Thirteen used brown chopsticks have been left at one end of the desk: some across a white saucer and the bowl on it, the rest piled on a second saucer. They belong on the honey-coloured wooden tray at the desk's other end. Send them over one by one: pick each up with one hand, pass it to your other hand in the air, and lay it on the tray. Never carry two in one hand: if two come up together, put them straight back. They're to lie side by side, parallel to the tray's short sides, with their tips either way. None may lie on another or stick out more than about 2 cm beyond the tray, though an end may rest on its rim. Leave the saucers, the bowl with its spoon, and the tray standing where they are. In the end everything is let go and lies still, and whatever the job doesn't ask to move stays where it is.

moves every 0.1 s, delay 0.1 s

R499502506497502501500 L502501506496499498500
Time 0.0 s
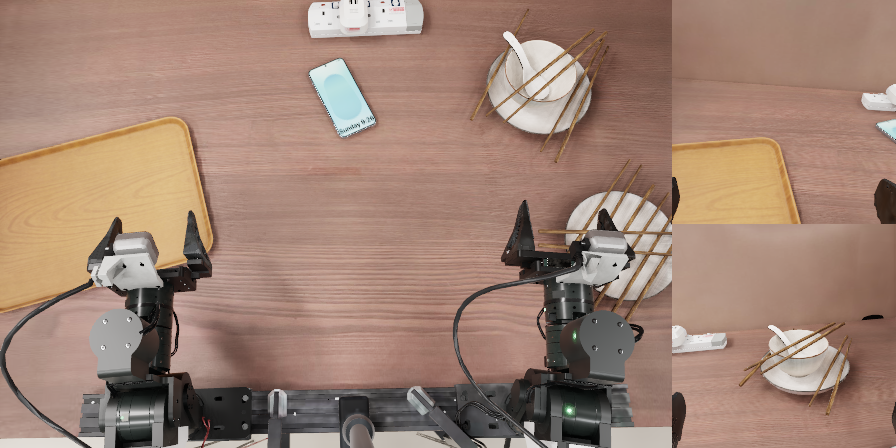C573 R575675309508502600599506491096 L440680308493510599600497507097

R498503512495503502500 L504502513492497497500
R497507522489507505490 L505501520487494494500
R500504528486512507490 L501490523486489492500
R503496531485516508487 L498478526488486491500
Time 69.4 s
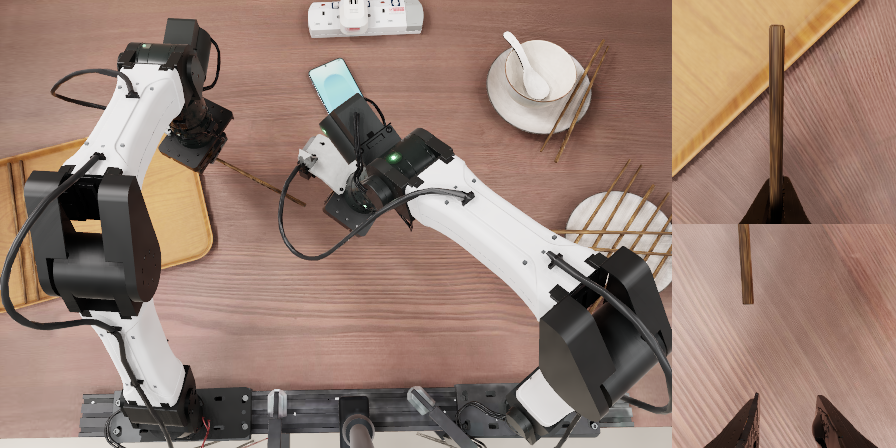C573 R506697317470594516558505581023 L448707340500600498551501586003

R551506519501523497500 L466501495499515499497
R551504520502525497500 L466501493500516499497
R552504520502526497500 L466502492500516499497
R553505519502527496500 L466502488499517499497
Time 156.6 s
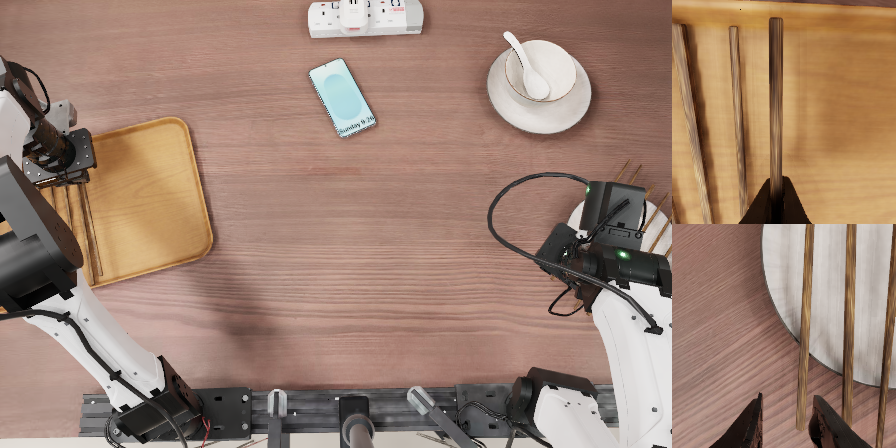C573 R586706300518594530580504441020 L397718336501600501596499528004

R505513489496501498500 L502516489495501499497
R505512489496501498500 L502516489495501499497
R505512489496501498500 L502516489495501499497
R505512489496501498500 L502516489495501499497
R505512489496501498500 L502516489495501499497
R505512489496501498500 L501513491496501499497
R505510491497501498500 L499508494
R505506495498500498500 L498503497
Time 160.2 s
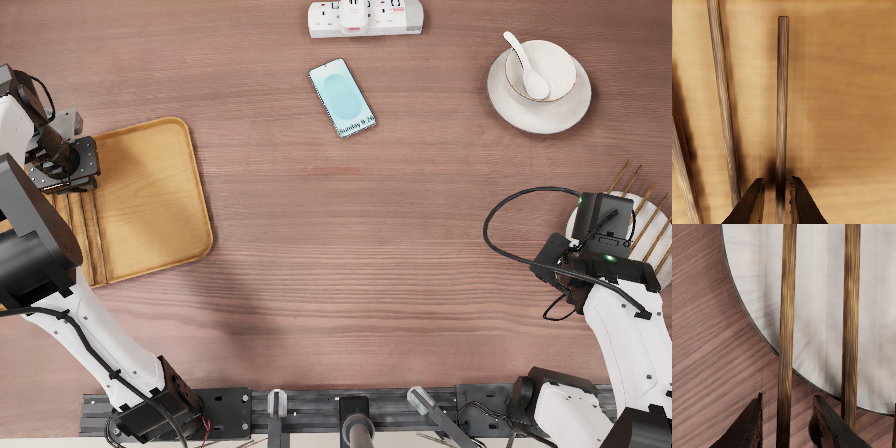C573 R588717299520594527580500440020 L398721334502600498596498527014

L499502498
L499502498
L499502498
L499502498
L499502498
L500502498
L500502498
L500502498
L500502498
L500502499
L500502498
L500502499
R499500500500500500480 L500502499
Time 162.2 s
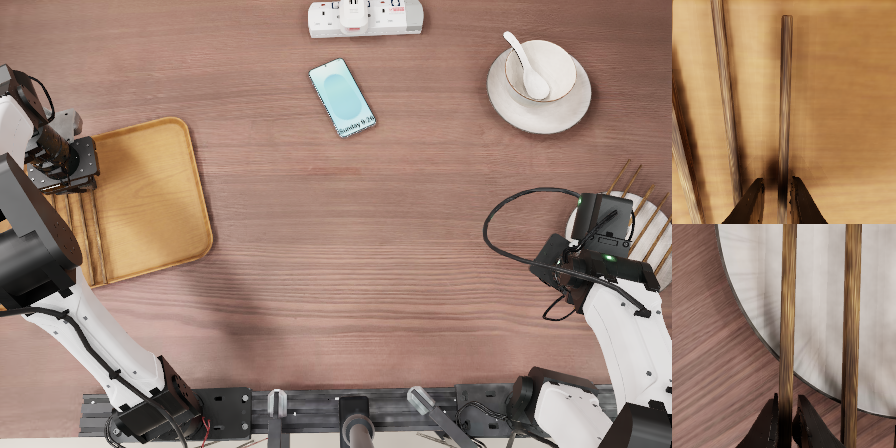C573 R587714298520595526580499440005 L397720332501600495596500527014

R491447522508490498495 L506447519509498503500
R481451522507483498495 L521447522510496503505
R474456521506478498495 L531446524512494503505
R468461520505475499495 L541446527513492503508
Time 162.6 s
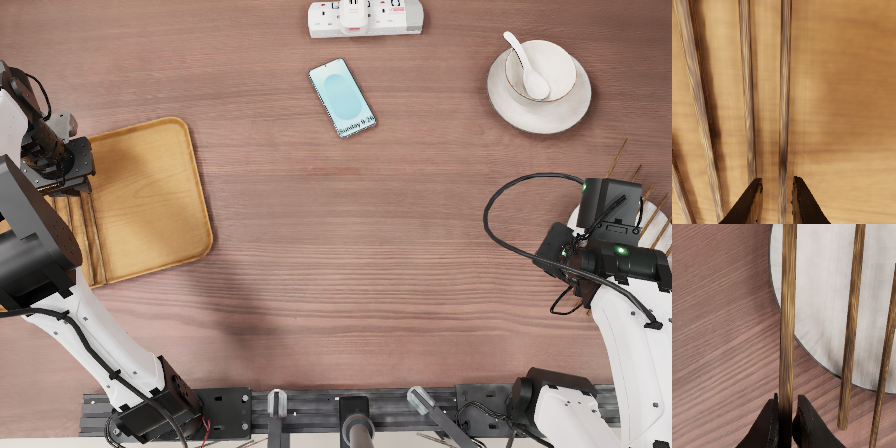C573 R583704301517594530587499451005 L400716332500600492595503530018

R466463520505474499495 L544448524513490502506
R466465519505473499495 L545453519512488501508
R466468517504473500495 L546458515511486500505
R466474516503473500495 L548462511509486499508
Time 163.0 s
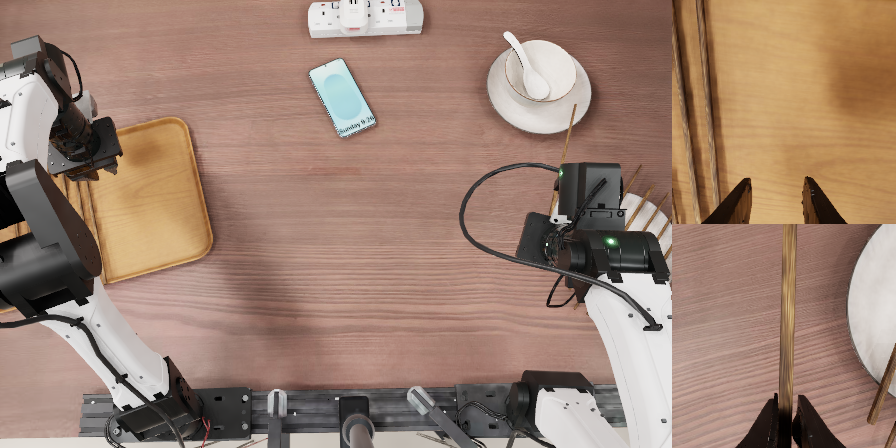C573 R573696305510593535597499476005 L411709336497600496593504538028

R464479515502472500495 L550465509508485498506
R463486513501472500495 L550466508508485498509
R463489512501472500495 L550466507508484498506
R463492512501472501495 L550465506508484498509
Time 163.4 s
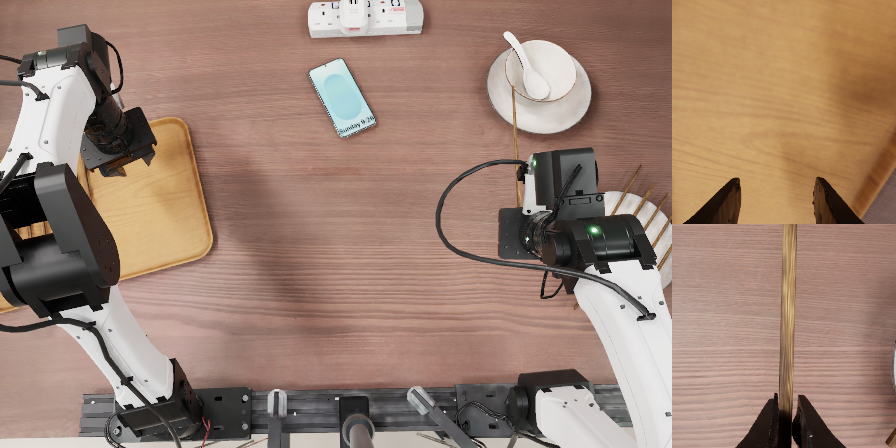C573 R563695307501594535600498503005 L425707337497600494587505548039

R462492513502472501495 L550465506508483498506
R461492515503472502495 L551465506509483498509
R460492515503472502495 L551465507509483497507
R460493515503472502495 L550463508509483497509
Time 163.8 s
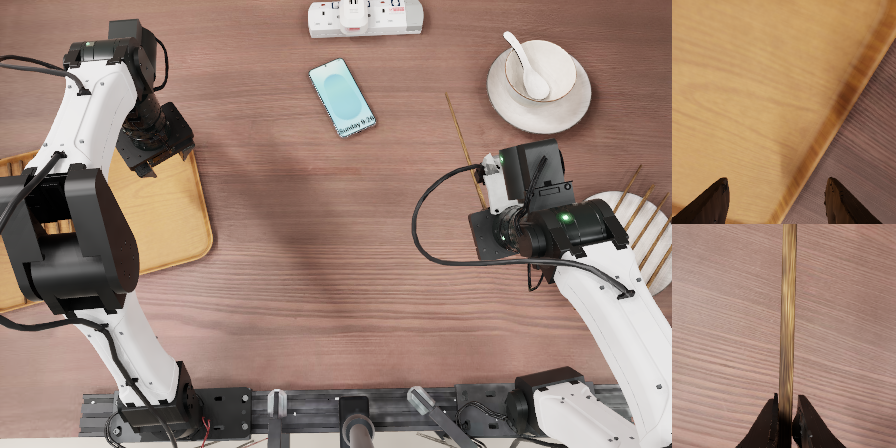C573 R552698309492595531595498532005 L440705336496600491579508561052

R459494514503472502495 L550462509510483497506
R459494514503472503495 L551461512511483496509
R457493514502471503495 L552462513511484496506
R456493515502471503495 L552463512510484496508
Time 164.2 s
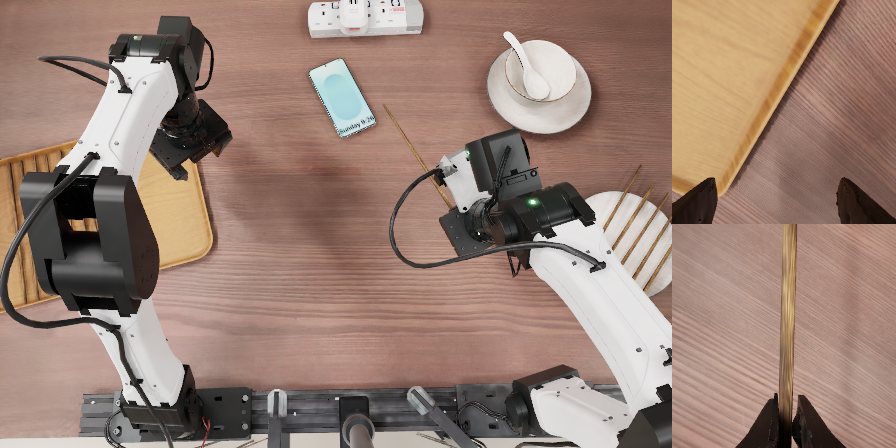C573 R542700312484595525583499556005 L452702337495600492570509571063

R453494515503471504495 L553465511509484495506
R452494515503471504495 L554469509507485495508
R450495514502472504495 L554475508506485494505
R450495515502474504495 L555482505505486494507
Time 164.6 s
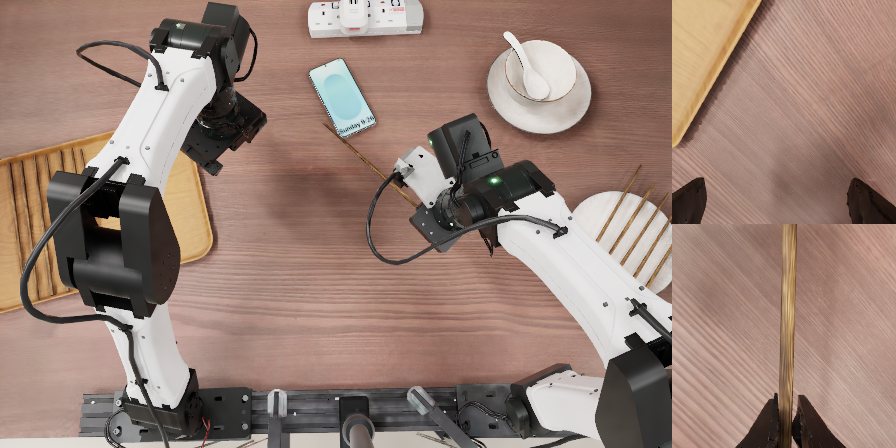C573 R531702314478596519567500574005 L464698338495600494562508578072

R452495514502477505495 L554485503505487494505
R465492510502483505495 L543484502505490493500
R477490507503490504495 L538488500505491493500
R484488506503494504495 L535490501505493493500
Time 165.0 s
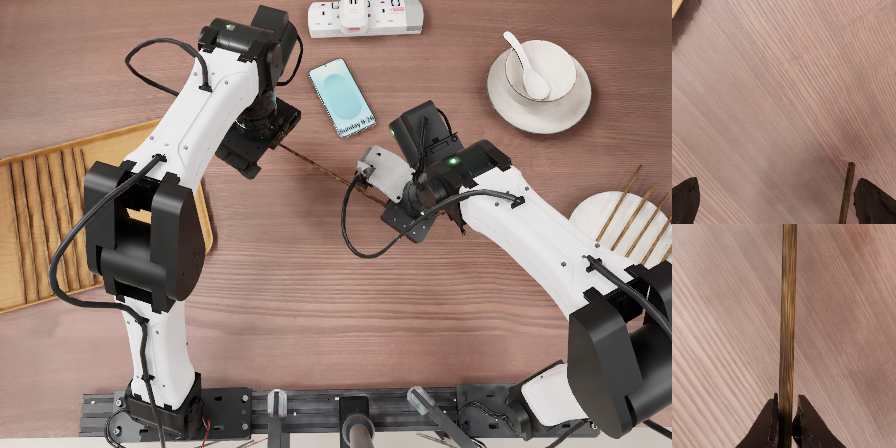C573 R523704316474596514553502585005 L473700337494600493554509584077

R486488506503496504495 L535493499504494493500
R487488507503496504495 L532493498503496493500
R487488507503497504495 L528494497503497493481
R487488506503497504495 L526494497503498493481
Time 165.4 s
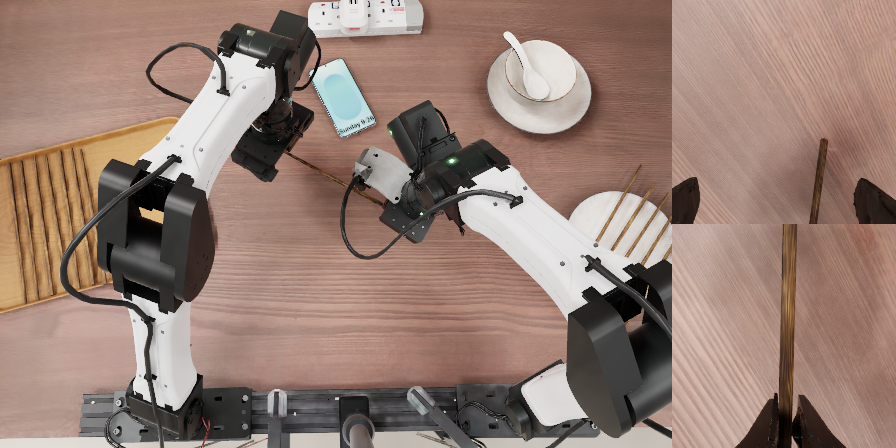C573 R522704316474596514552501585005 L478702338495600495550507586068

R487488506502497504495 L525495495502499494490
R487488506502497504495 L524495494501500494500
R487488506502497504495 L523496494501500494500
R488489506502497504495 L523496494501500494500
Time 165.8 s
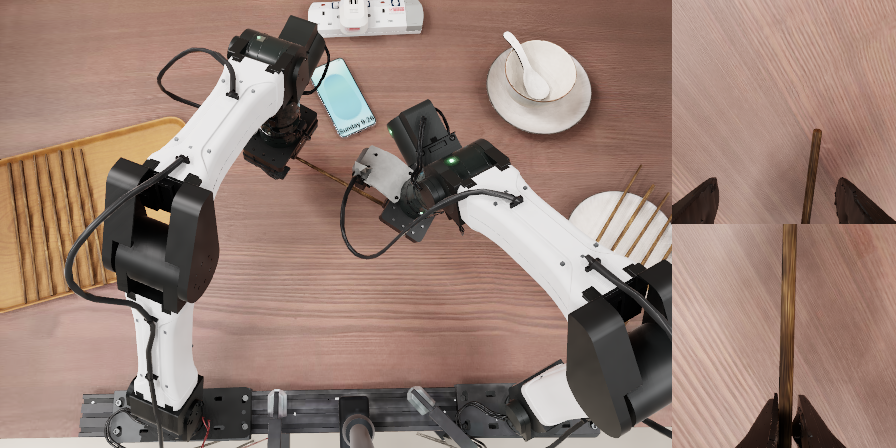C573 R522704317474595515552501585005 L481704337495600496550506586058

R488489505502497504495 L523495494501500494500
R490492503501498503495 L522493495502500494500
R492493502501498502495 L520491496502500494500
R492493502501498502495 L518489496501500494500
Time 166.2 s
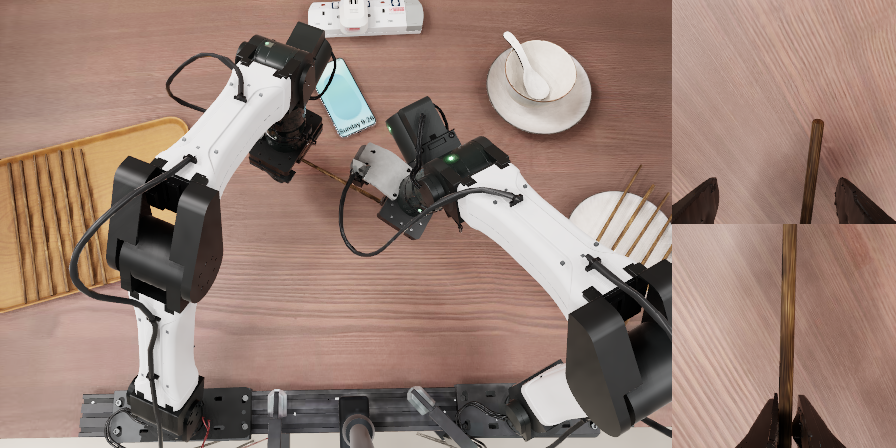C573 R521703317473595515551501586005 L482706337494600496549507587058

R493493503501498502495 L517488496501500494500
R493493503501498502495 L517488497502501494500
R493494503 L517487497502501493500
R493494502 L517487497502501493500
R493494502 L517487497502501494500
R493494502 L517487497502501493500
R493494502 L517487497502501493500
R493494502 L517487497502501493500
R493494502 L517486497502501493500
R493494502 L517486497502501493500
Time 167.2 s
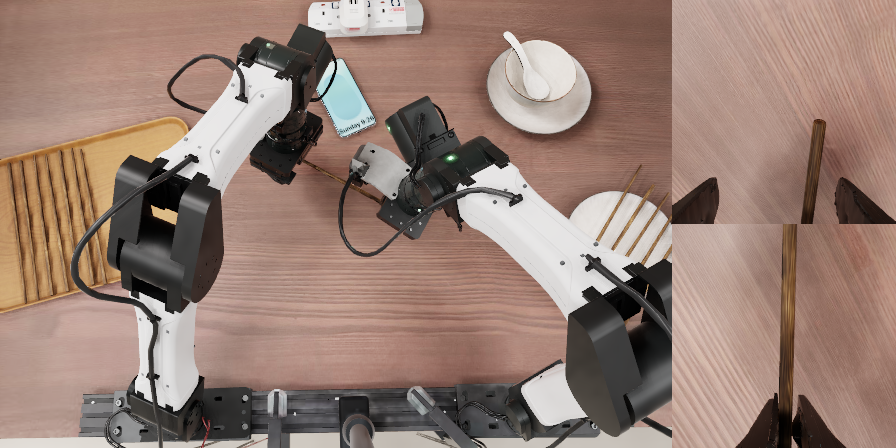C573 R520702318472595515551501586005 L482706336495600495549507587058

R494495501 L515486497502501494500
R497497500 L514486498502500495500
L513486499503500495500
L513486499503500495500
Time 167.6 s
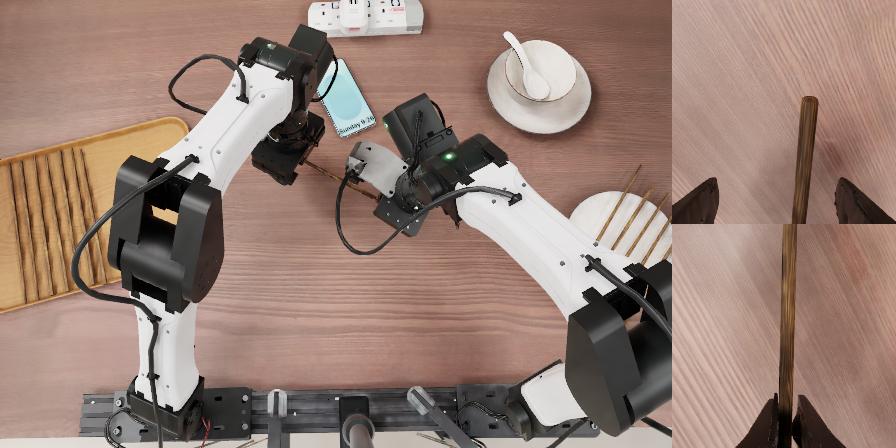C573 R519701318471594516550501587005 L483706336496600495549507587058

L513486499503500495500
L513486499503500495500
L513486499502501495500
L513486498502501495500
L513486499503501495500
L513486499503501495500
L512486499502501496500
L512486499503501496500
L513486500503501495500
L512484499503501495500
L512482499503501496500
L512481499503501496500
L513480501503501495500
L512480501503500495460
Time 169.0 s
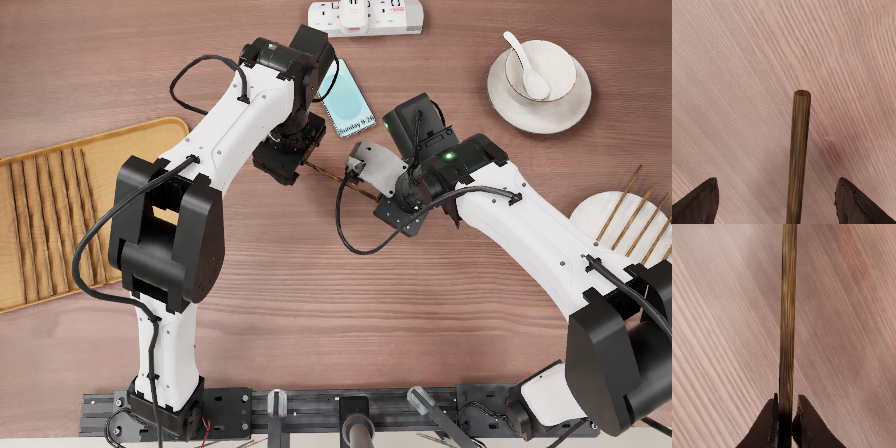C573 R519701318471594515550501587005 L483706336496600494549507587058

L512480501504500495460
L513480503504500495463
L513480502504500495481
R501500503 L513480502504501495500
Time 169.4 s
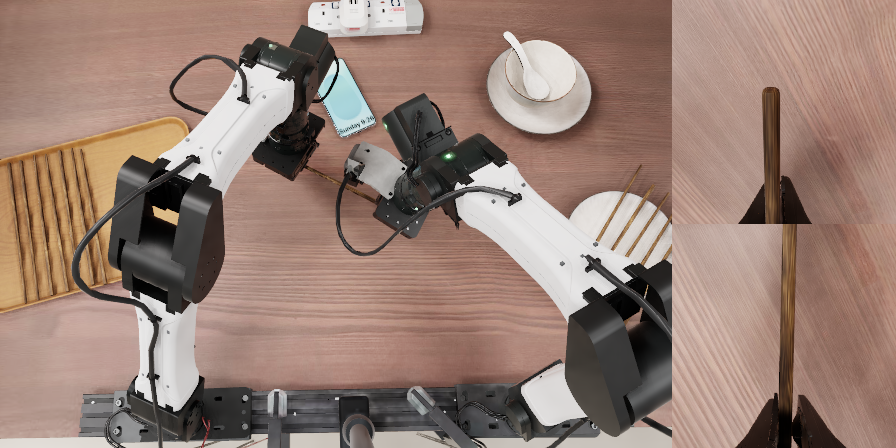C573 R519701317470594514548502588005 L483706336496600494549507587002

R502500504 L513480503504501495500
R502500503 L513480503504501495500
R502500503 L513480503504501495500
R502500503501502499519 L513480503504501495498
R502499503501502499519 L513480503504501495498
R505494501501502499514 L507482505504501495498
